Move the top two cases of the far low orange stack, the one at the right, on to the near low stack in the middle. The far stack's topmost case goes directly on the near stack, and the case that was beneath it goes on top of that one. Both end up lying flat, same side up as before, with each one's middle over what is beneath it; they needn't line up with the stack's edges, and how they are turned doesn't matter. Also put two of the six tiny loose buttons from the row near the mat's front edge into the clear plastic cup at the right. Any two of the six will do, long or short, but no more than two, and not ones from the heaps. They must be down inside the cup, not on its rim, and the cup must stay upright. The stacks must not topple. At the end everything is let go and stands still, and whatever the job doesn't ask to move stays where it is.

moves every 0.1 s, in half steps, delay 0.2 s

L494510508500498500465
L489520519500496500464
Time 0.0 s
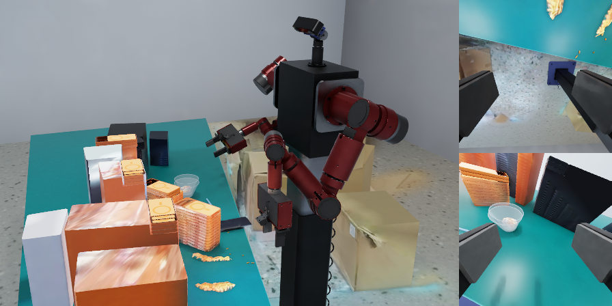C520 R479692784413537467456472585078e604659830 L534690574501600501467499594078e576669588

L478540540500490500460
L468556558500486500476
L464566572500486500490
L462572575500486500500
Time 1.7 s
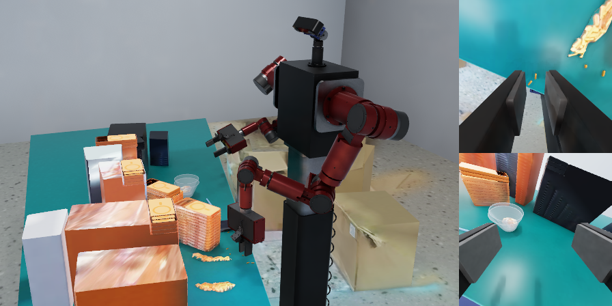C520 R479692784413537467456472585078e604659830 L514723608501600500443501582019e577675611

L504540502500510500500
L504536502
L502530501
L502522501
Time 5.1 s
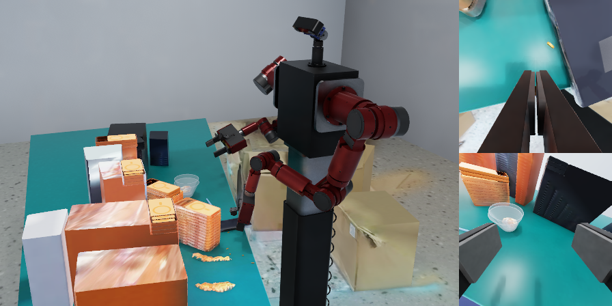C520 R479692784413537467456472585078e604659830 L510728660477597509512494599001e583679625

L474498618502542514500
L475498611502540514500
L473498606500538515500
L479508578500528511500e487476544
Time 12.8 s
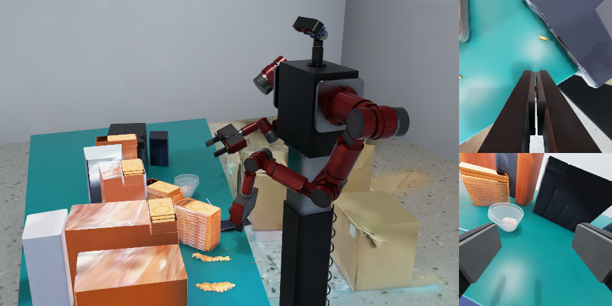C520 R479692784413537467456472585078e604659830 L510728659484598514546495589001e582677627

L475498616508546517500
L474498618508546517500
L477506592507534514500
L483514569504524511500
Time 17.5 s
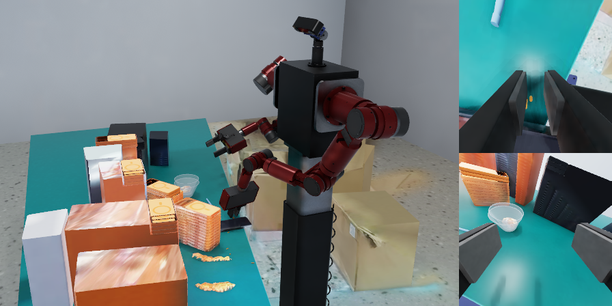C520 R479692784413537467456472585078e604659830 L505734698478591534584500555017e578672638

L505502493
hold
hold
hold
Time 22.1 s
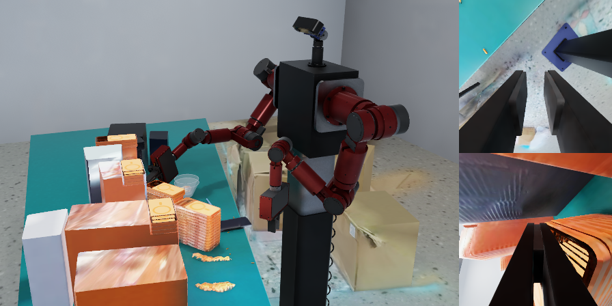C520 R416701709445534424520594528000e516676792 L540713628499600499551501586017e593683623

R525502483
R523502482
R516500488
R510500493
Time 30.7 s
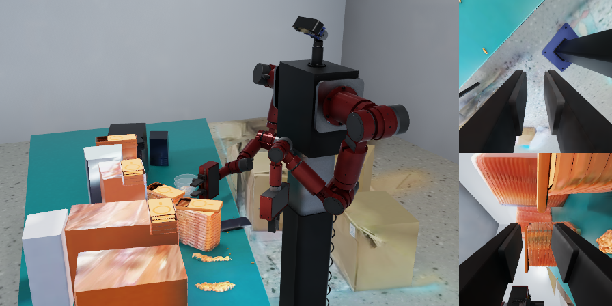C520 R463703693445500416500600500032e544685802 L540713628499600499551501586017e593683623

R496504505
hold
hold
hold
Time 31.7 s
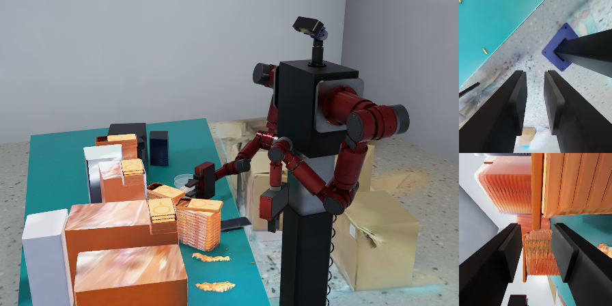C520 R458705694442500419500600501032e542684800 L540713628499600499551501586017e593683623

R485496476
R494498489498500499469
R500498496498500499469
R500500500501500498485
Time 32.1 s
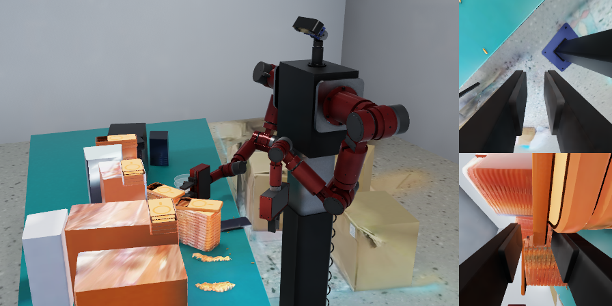C520 R454704688442500419500600500024e538683794 L540713628499600499551501586017e593683623

R500500500501500498490
R500498500500502500490
R501500498499500502490
hold
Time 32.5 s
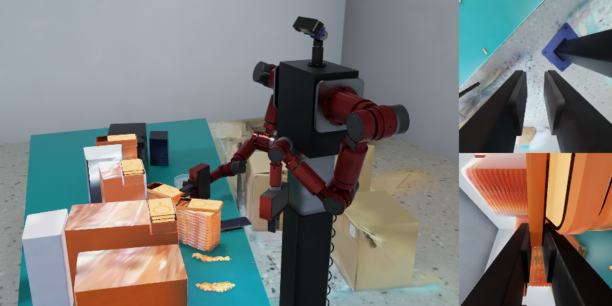C520 R453704687442501419501600500011e538683793 L540713628499600499551501586017e593683623

hold
hold
hold
R499492502
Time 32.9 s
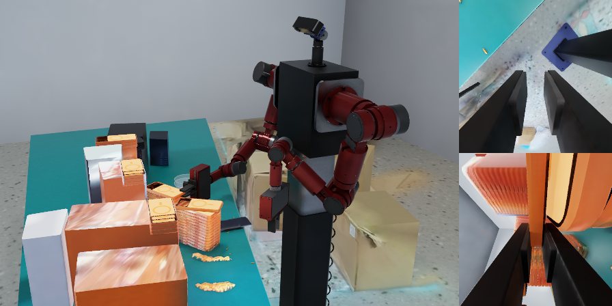C520 R454704687442500419500600500011e538683793 L540713628499600499551501586017e593683623

R500486500
R504468495
R510454491500496500490
R521440483498490499490
R528434475500486500490
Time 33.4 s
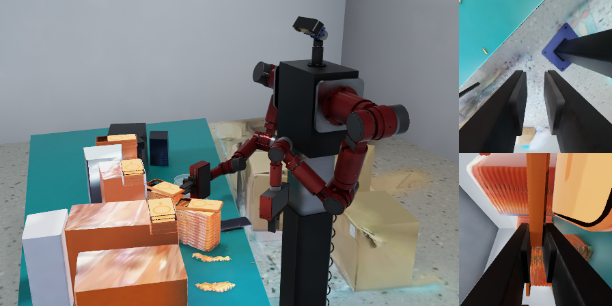C520 R454699686443500418500600500011e539683793 L540713628499600499551501586017e593683623

R537444466500478500490
R544454460498472499490
R551474455501466503490
R558490449501460503490
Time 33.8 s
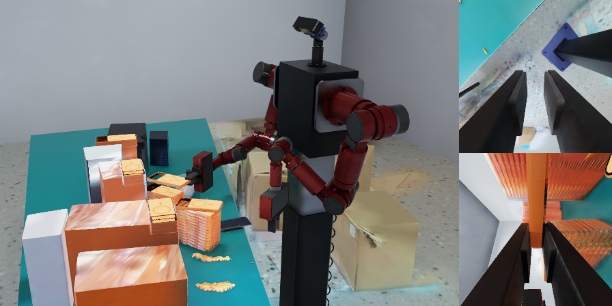C520 R461687680454500411501600500011e535682796 L540713628499600499551501586017e593683623

R558500447503458503490
R556502448504458506490
R556502448502456505490
R556504448502458505490
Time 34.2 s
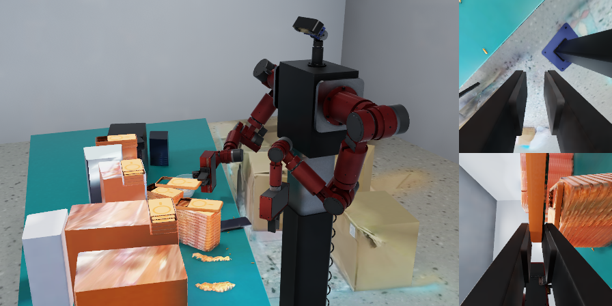C520 R475685668483499402502600499011e512673799 L540713628499600499551501586017e593683623

R552508451502464505491
R552510453501468503491
R538518464501480503491
R527524475501488503491
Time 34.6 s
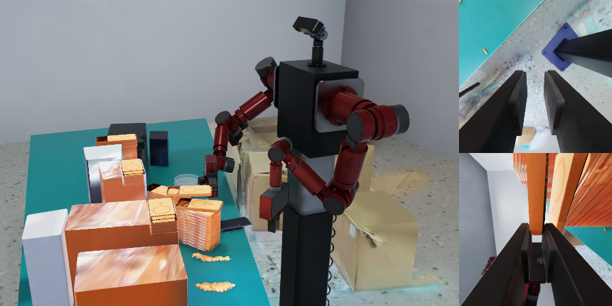C520 R487686658511499401502600500011e497659788 L540713628499600499551501586017e593683623

R516520488502494501491
R508514492
R503510497
R503510499
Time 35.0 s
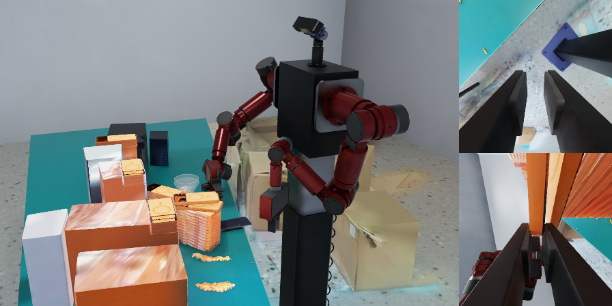C520 R491690654519500402500600501011e498657779 L540713628499600499551501586017e593683623

R502510501e516514494
R503508499e516512494
hold
hold
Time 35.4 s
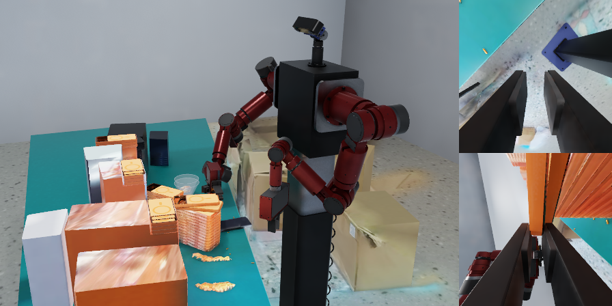C520 R491692654519501402500600501011e501658778 L540713628499600499551501586017e593683623

hold
hold
R500500500500500500517
R500500500500500500517
R500500500500500500511
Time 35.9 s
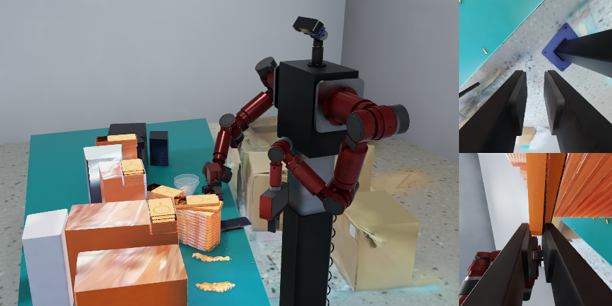C520 R491692654519501402500600501013e501659777 L540713628499600499551501586017e593683623

hold
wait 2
R498500510
R496500518
R492502538503502499500
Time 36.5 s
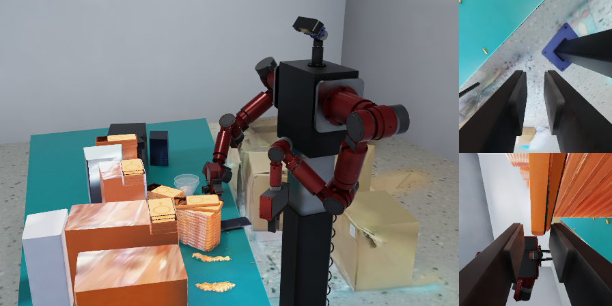C520 R492692654519501402500600501027e501659779 L540713628499600499551501586017e593683623

R490504552503504497500
R492512553517512492500
R500522548530520487500
R505516537526518485500
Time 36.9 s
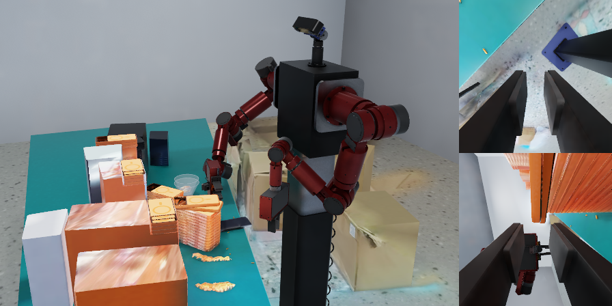C520 R491693662517505402502600505027e498660788 L540713628499600499551501586017e593683623

R507514525524516486500
R510514517523516488500
R512514516523516488500
R512514516524516486500
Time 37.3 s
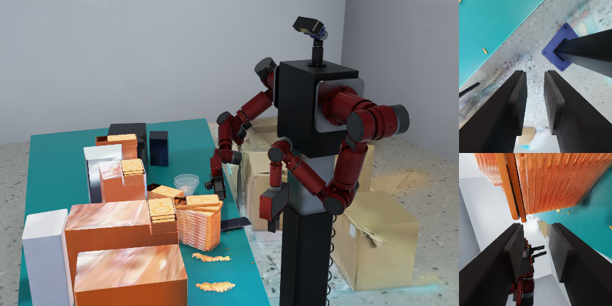C520 R491698668505525403513596525027e500663801 L540713628499600499551501586017e593683623

R513512515522516486500
R513514515521516487500
R514514513523516488500
R517522521534524482500
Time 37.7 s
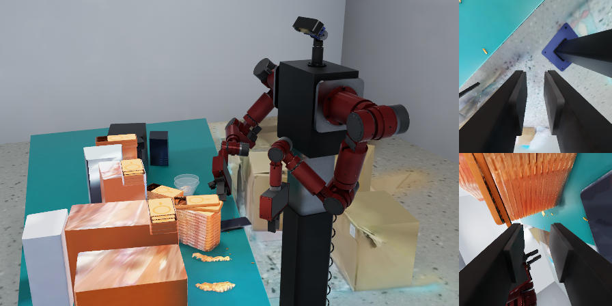C520 R493702672496542409526588540027e509671803 L540713628499600499551501586017e593683623

R521528527543530477500
R525526527545532476495
R524526526546530479495
R524524524545530478500
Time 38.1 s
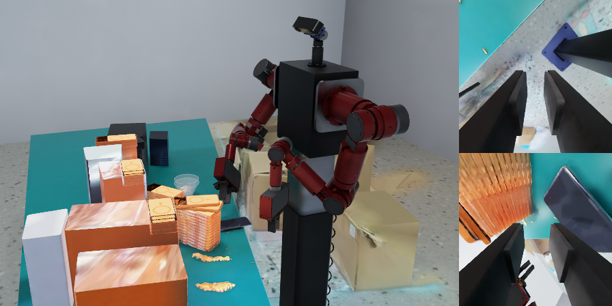C520 R496709679487568428547568556025e515674795 L540713628499600499551501586017e593683623

R524526526545530478500
R522526525546530479500
R522526525547530477500
R523522523545530478500e522462411
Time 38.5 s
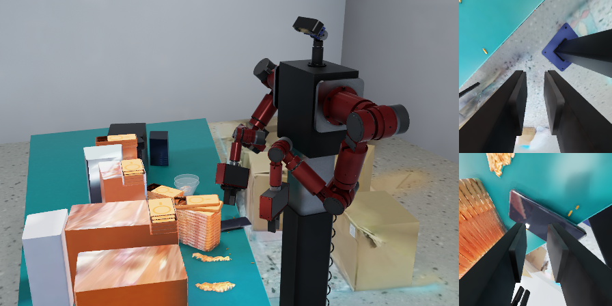C520 R501717686487591461571536561022e516670779 L540713628499600499551501586017e593683623

R519522521541528481500e524460417
R518516513528518486500
R510506507519512491500
R505502502509506495500
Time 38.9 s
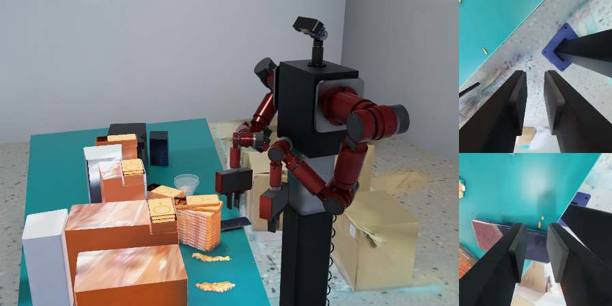C520 R505723692497600494586505551022e519663763 L540713628499600499551501586017e593683623

R501498498
hold
hold
hold
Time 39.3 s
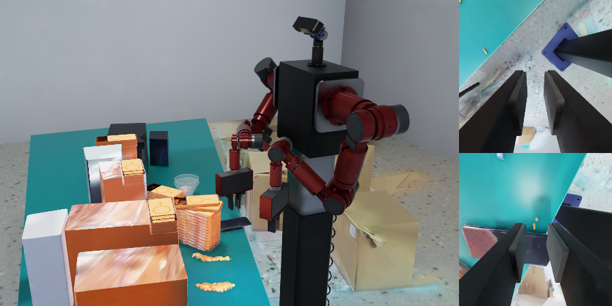C520 R506723693500600500588500548022e520660758 L540713628499600499551501586017e593683623

R497512501500500500495
R497524501500500500495
R497534501
R497538501
R499534502
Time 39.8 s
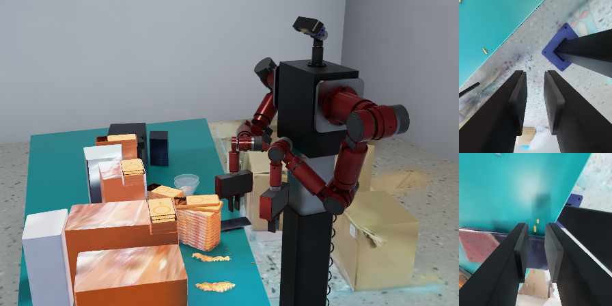C520 R505727693500600499588500547017e520661759 L540713628499600499551501586017e593683623

R501530503
R502522501
R502514501
R500506500
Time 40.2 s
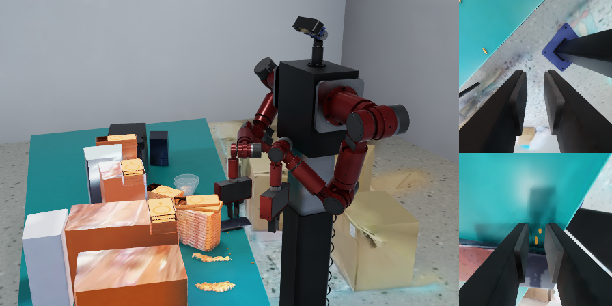C520 R505733693500600500588500547017e522661759 L540713628499600499551501586017e593683623

R500504500e489494500
Re488494501
R495502502
hold
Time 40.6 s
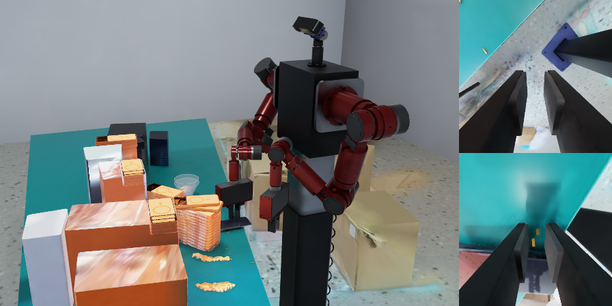C520 R506735693501600500588500547017e522661759 L540713628499600499551501586017e593683623

hold
hold
hold
hold
R500502500
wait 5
R500502500
hold
hold
hold
R500500500
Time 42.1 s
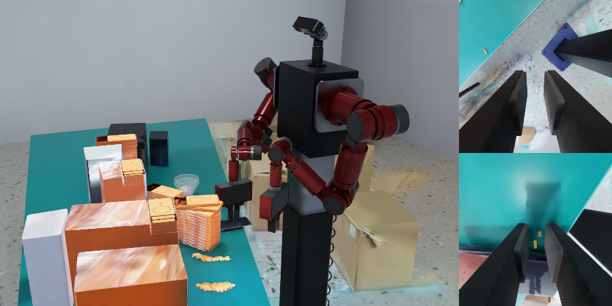C520 R505735693500600500588500548017e521661759 L540713628499600499551501586017e593683623

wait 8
R500502500
R500504500
hold
R500502500
R500502500502500501484
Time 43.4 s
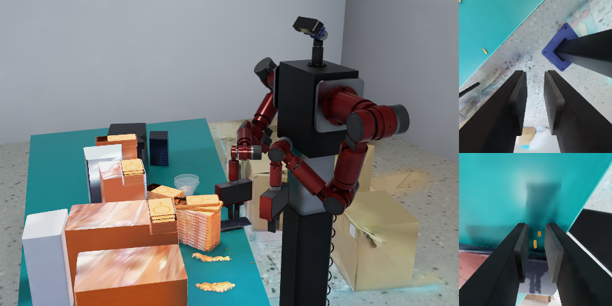C520 R505735693500600500588500547017e521661759 L540713628499600499551501586017e593683623

R500502500502500501484
R500500500500500500500
R500500500
hold
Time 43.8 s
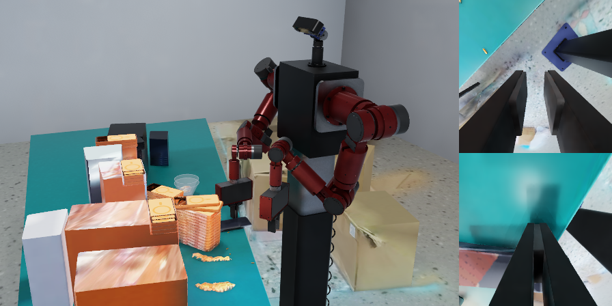C520 R506734693500600500588500547000e521661759 L540713628499600499551501586017e593683623

hold
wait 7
R500500500502500501516
R500500500502500501516
R501500498500500500508
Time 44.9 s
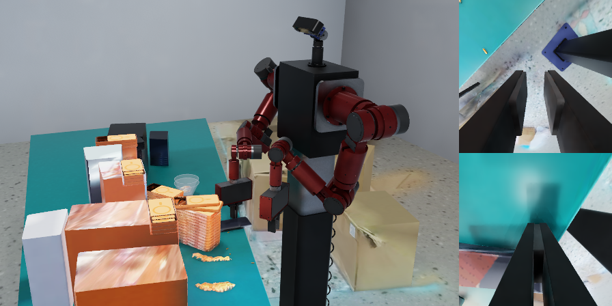C520 R505734694500600500588500547004e521661759 L540713628499600499551501586017e593683623

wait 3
R503500499
R505500498
R505502498
hold
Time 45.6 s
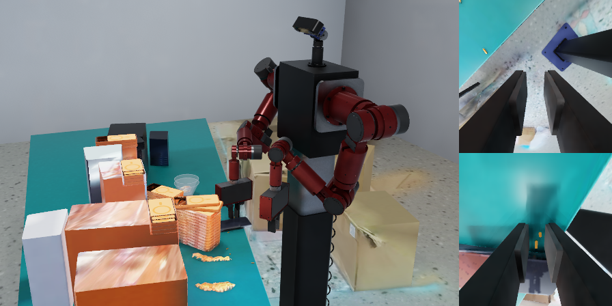C520 R506735694500600500588500547017e521661759 L540713628499600499551501586017e593683623

R500502500
R500504500
hold
hold
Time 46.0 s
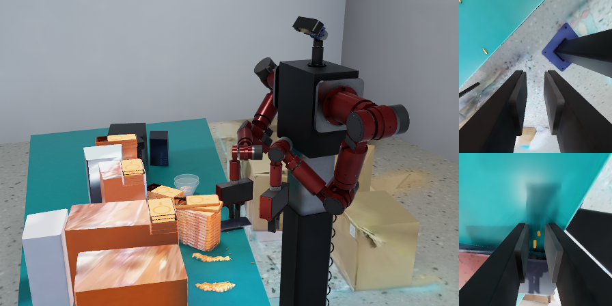C520 R506735694500600500588500547017e521661759 L540713628499600499551501586017e593683623

hold
hold
R500500500500500500484
R500500500500498500484
hold
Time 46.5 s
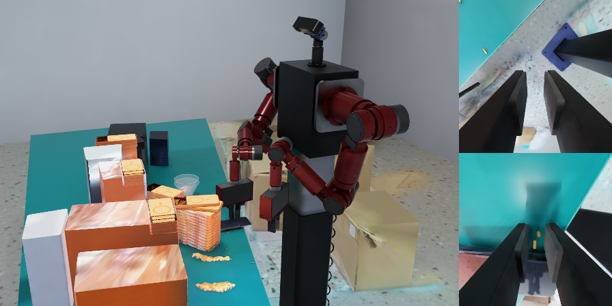C520 R506735694500600500588500547009e521661759 L540713628499600499551501586017e593683623

hold
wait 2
R498490499
R498482499
R488466512499498502499
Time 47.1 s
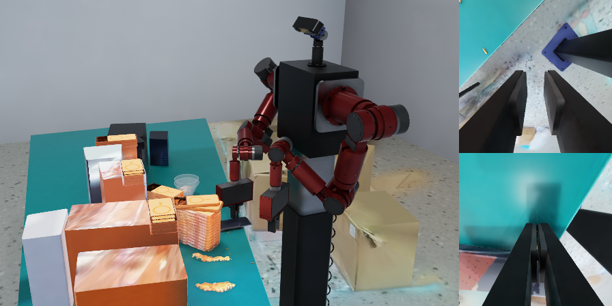C520 R506735694500600501588500548002e521661759 L540713628499600499551501586017e593683623

R475454526499494502499
R450452548500486500499
R433454567500480500499
R423454580499480502499
